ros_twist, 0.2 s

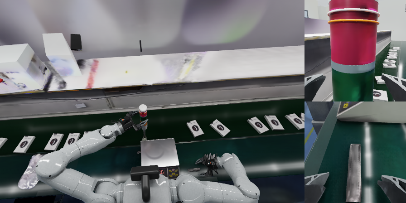R 168 -399 23, -3 77 -64, 100 4 0, 74. L 444 8 429, 47 -88 -2, -88 -47 -3, 78. Camera -74 -43 1198, 64 -2 -77, -7 -100 -3

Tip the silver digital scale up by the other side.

right_twist: {linear: {x: -0.004, y: -0.025, z: 0.102}, angular: {x: -0.01, y: 0.01, z: -0.02}}
right_gripper: {position: 0.079}
left_twist: {linear: {x: -0.057, y: 0.107, z: 0.129}, angular: {x: 0.01, y: 0.02, z: -0.01}}
left_gripper: {position: 0.079}
